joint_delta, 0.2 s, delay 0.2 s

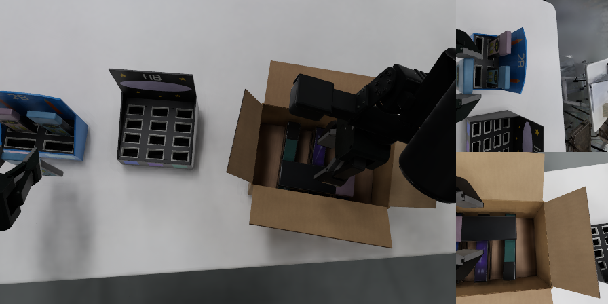R joints -74 -36 85 -87 -28 55 61, 476 -127 133, -15 31 -94, 96 -17 -20, 54. L joints -9 75 -25 -121 91 29 37, 469 325 181, 71 -6 -71, -8 -100 0, 45. Camera 326 28 803, 24 -1 -97, 0 -100 0

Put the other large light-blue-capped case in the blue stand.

R505506501506500498496499 L484482496512494516499487
